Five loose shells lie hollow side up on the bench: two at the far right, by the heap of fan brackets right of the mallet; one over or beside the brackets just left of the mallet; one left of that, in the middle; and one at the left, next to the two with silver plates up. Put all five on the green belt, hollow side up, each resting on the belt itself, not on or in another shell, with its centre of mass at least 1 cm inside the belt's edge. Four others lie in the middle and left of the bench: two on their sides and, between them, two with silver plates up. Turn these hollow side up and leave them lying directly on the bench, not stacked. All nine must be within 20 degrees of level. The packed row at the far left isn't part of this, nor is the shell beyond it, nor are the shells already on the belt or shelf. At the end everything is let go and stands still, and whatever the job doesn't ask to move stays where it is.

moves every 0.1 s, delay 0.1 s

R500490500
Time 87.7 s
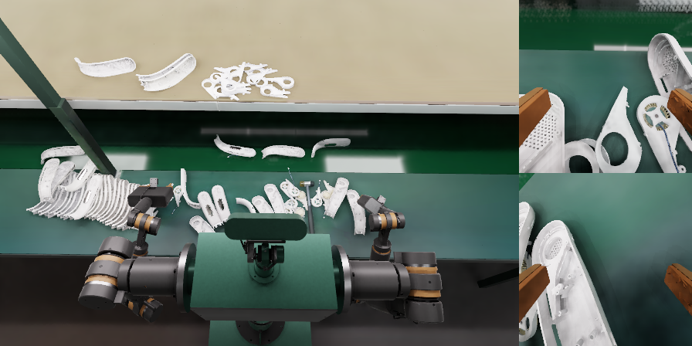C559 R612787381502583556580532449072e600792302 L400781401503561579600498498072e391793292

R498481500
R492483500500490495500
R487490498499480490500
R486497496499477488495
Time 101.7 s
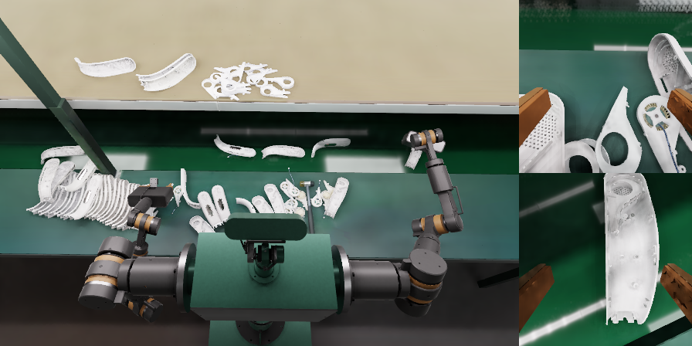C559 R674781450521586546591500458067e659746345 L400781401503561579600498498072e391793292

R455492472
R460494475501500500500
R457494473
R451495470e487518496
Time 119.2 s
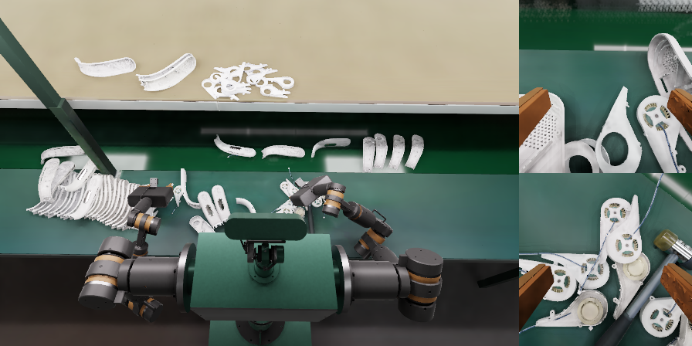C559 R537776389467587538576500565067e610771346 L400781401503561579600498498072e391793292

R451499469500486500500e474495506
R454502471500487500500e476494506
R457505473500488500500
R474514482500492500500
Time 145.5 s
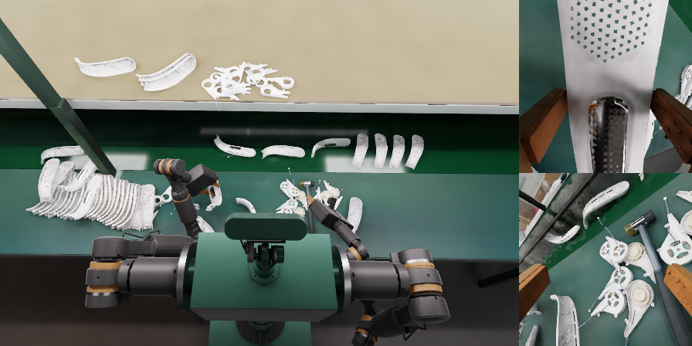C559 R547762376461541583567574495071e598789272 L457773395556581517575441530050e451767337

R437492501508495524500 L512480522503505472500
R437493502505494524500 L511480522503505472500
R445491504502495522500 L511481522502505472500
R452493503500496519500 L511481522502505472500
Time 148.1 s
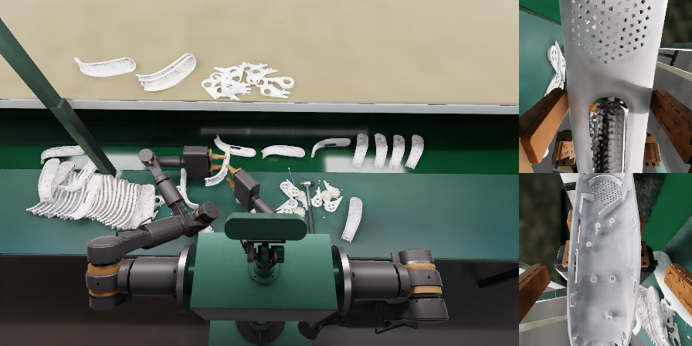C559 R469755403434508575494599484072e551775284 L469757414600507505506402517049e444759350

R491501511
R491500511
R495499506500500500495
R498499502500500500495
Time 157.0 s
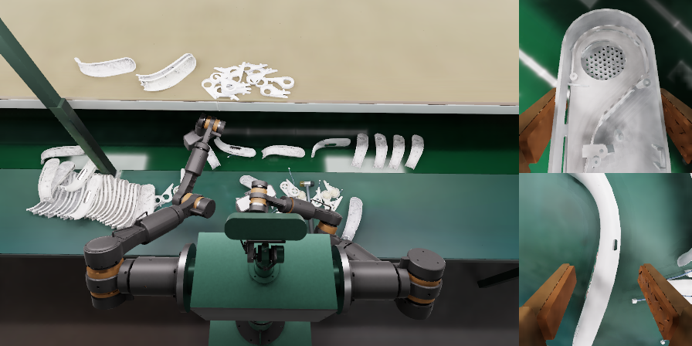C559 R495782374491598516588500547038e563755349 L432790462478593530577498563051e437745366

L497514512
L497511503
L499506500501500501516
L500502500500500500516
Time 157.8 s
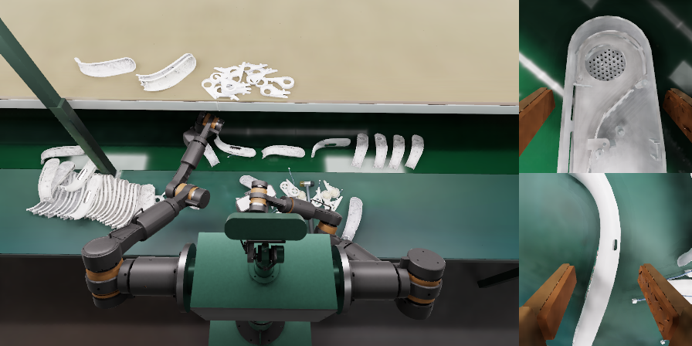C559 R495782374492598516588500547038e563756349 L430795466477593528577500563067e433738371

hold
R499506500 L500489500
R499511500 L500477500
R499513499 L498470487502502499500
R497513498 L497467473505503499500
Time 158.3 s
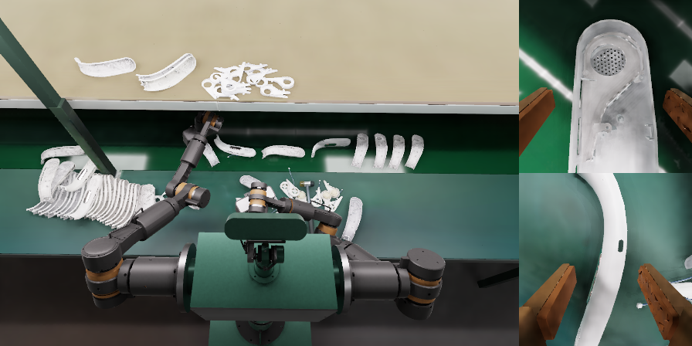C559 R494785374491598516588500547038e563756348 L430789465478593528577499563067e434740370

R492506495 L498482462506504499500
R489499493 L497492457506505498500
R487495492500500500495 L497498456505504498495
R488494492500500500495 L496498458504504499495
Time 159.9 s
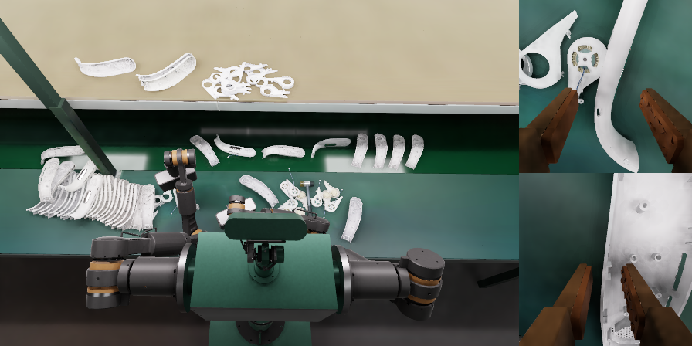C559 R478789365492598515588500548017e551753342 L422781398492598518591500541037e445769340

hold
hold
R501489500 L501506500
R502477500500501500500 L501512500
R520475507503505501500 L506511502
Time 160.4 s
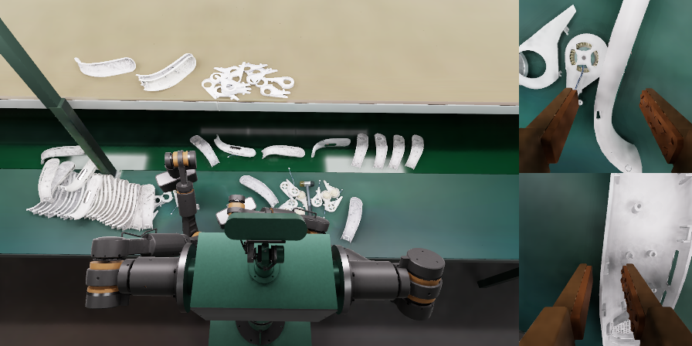C559 R478786365492598515588500547017e552753342 L422783399492598518591500541037e445770339

R538478513506509502500 L510507504
R548484517507511502500 L513500506
R551486517507512502500 L514495506
R555488518508513502540 L515494507499499500495
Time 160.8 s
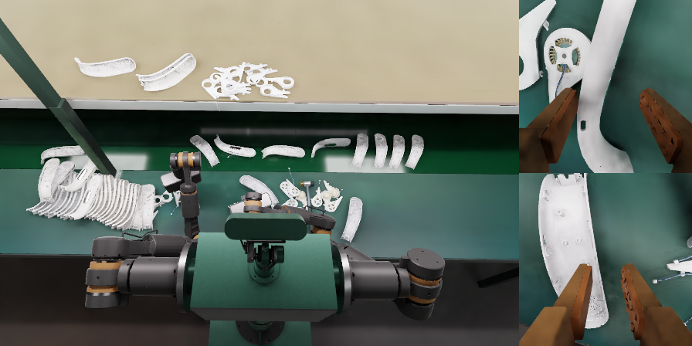C559 R494777369492597525594498535017e559756346 L426785400492598517591500541037e446770337

R556489518508513502540e530519502 L515495508499499500495
R557490518508513502540e530518501 L515499508500500500491
R556490517508513503534 L515503507500500500491
R554490517507512502523 L515506506500500500491
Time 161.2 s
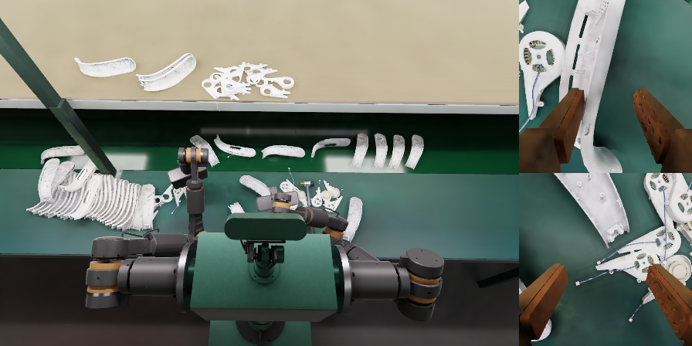C559 R518772377496592538599498516055e571763347 L433784404492598517591500542028e450767338

R552490517507511502512 L514506506500500500491
R540493513506509502500 L514507505500500500493
R529495509504507501500 L515507506
R514497505502503500500 L509505503
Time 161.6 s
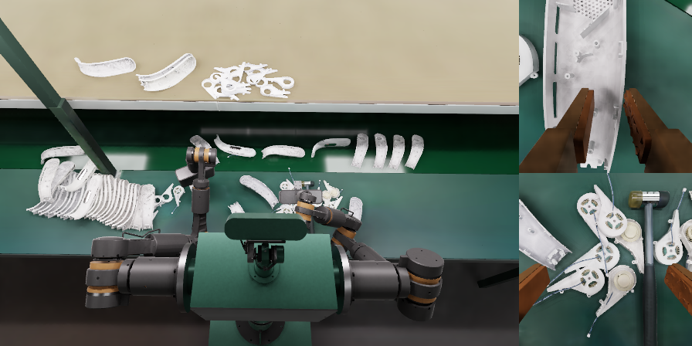C559 R537768383500588547600500500072e583766349 L439786407492598518591500542017e452767337

R504499502 L502501500
hold
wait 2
L499489500
L498477499500501500500
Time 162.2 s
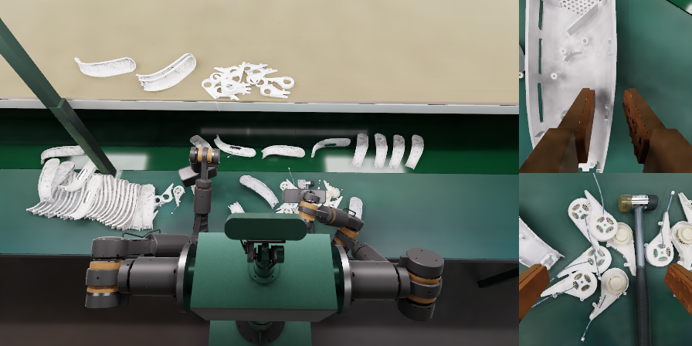C559 R540768383501588547600500498072e585766349 L440787407492598516591501542017e452766337

L483469496508510501500
L467466492514519503500
L459472488516522504540
L456477488516522504540
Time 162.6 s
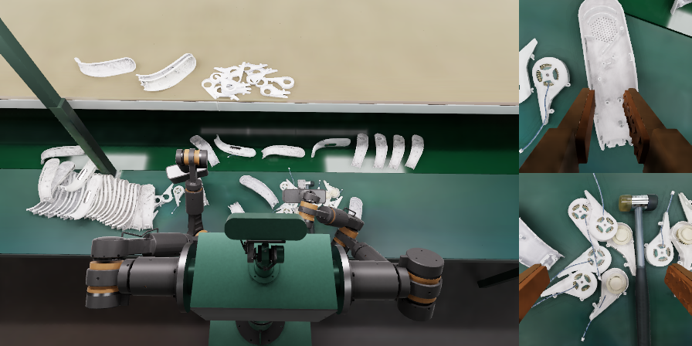C559 R540768383501588547600500498072e585766349 L431773404494595531597498524021e447768340

L463484490513518503540
L472487492510513502535
L486493496505507501523
L496498499502501501512
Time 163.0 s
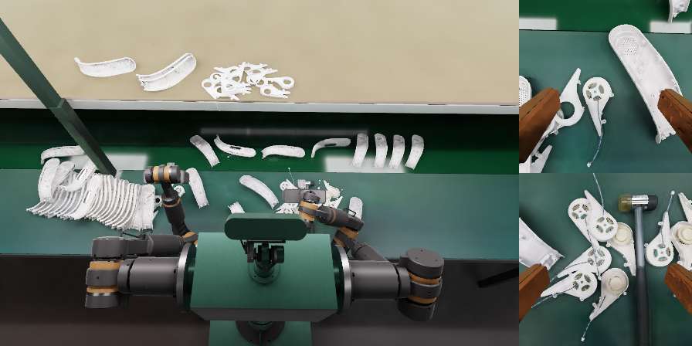C559 R540768383501588547600500498072e585766349 L418767400500588547600500500065e435774341

hold
hold
hold
hold
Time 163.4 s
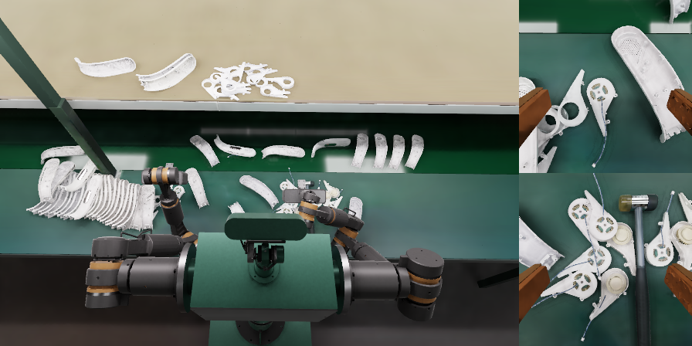C559 R540768383501588547600500498072e585766349 L417767400500588548600501499072e434775341

hold
hold
hold
hold
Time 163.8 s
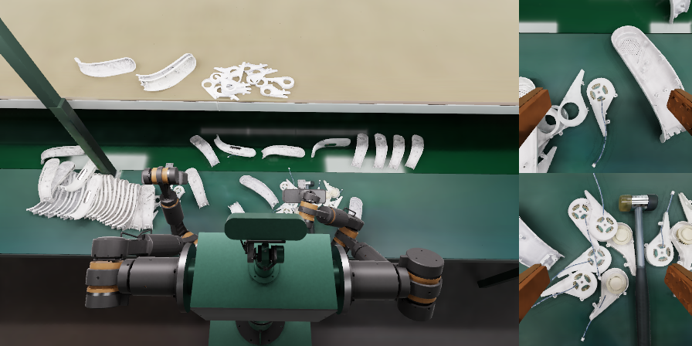C559 R540768383501588547600500498072e585766349 L417767400500588548600501499072e434775341

hold
hold
hold
hold
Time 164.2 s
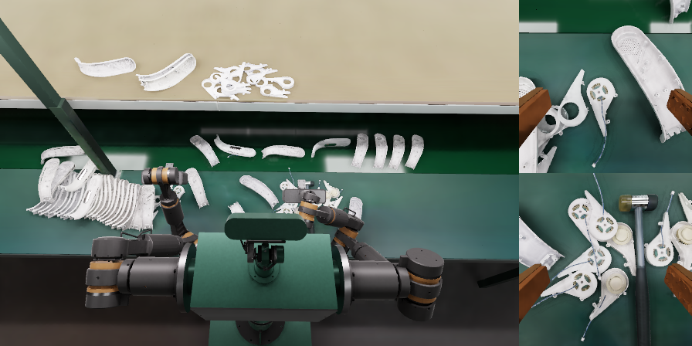C559 R540768383501588547600500498072e585766349 L417767400500588548600501499072e434775341

hold
hold
hold
hold
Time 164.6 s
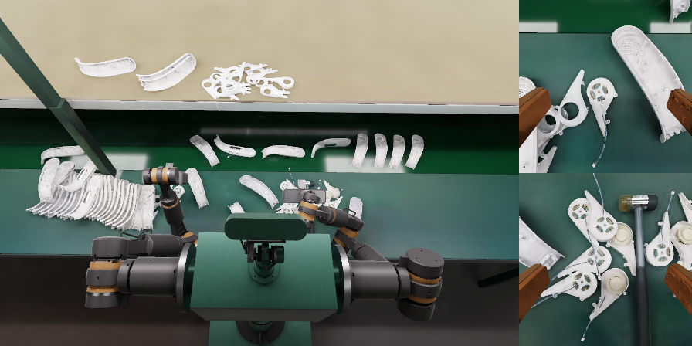C559 R540768383501588547600500498072e585766349 L417767400500588548600501499072e434775341

done
